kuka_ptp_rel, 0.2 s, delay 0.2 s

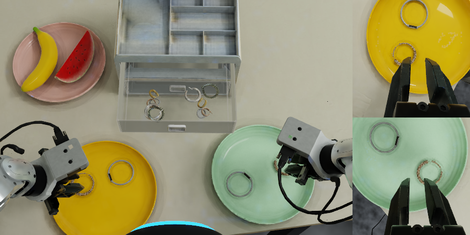R joints -32 -82 37 -9 38 42 55, 263 -201 74, 19 41 -89, 88 -48 -3, 18. L joints -50 97 -64 -28 -60 35 -35, 222 181 83, 23 -44 -87, -87 -49 2, 19. Camera -1 -2 874, 41 1 -91, 2 -100 0

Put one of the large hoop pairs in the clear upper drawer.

R: PTP_REL {A1 1.41, A2 1.46, A3 0.62, A4 1.53, A5 -0.68, A6 -1.88, A7 -1.36}
R: GRIP(19.1)
L: PTP_REL {A1 1.78, A2 -1.65, A3 -1.27, A4 1.78, A5 1.19, A6 -2.45, A7 1.39}
L: GRIP(19.2)
